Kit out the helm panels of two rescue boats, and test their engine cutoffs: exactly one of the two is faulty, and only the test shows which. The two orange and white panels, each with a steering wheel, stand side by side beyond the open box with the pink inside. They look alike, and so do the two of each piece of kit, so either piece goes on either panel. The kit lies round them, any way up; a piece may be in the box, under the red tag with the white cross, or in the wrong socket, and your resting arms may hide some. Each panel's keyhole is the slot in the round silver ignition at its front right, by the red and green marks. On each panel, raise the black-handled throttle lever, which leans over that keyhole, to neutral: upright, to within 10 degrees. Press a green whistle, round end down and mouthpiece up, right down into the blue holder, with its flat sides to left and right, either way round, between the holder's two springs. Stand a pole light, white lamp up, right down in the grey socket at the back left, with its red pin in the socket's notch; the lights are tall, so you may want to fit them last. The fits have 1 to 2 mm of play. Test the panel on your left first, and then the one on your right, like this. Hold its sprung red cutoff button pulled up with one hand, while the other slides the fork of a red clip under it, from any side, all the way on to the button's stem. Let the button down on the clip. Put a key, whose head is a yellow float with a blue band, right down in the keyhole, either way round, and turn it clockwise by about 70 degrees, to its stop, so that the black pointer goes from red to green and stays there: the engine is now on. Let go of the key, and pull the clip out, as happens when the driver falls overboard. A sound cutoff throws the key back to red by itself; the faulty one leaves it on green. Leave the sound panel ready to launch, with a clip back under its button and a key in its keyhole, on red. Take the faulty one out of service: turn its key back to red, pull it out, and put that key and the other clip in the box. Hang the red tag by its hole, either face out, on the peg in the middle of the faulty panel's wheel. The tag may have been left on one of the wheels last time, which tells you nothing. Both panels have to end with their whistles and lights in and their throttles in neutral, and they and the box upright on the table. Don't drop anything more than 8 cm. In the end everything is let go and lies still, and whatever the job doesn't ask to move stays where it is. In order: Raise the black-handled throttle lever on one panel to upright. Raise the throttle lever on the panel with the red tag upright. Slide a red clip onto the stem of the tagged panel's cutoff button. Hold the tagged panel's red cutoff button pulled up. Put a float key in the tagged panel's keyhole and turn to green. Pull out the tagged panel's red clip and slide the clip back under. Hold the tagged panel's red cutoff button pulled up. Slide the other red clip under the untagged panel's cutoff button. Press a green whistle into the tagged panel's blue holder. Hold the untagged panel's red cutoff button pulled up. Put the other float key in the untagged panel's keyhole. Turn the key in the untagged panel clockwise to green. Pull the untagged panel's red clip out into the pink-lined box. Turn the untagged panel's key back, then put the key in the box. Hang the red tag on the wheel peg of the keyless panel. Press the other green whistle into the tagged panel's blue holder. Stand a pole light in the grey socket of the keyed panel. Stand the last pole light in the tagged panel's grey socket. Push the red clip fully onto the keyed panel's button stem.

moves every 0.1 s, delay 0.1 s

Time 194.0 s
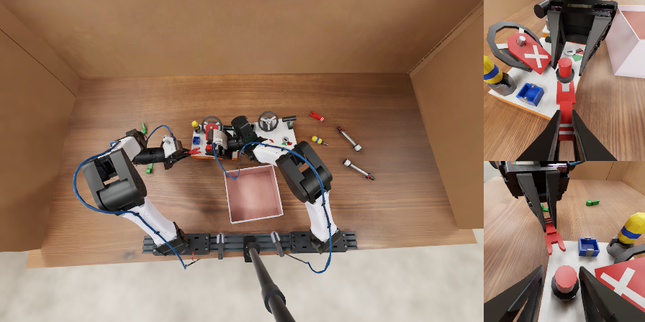C572 R469707333408540505503495600043 L452707327582549528533500406014

R500502504500503499500
R501501504500503499500
R501501504500503499500 L504501501
R501501503499503499500 L507502503
R501501503499503499460 L510503503500501499490
R501500502499502499460 L511503502
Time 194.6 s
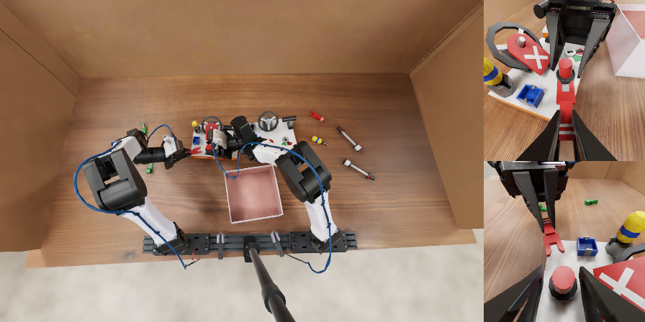C572 R469707334409540507505495600032 L453707327582550528532500405014

R500500499499500500479 L510504501
R500500500499500500479 L509504500
R500495500500500500479 L508505498498499497490
R500492500 L507505496497499497490
R500489500501500501490 L507505495497499497490
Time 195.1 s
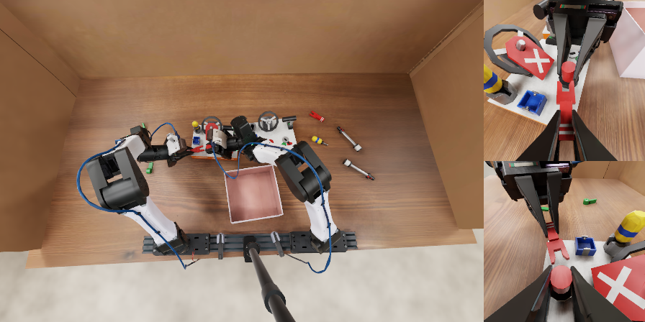C572 R469707334409541507506495600022 L455708329582550528531502405014

R500486501 L507505495498499497490
R500485501 L507504495498499497490
R500483500 L508505494497499497490
R500482500 L509506494497499497490
R500484500500500501490 L509506493497500497490
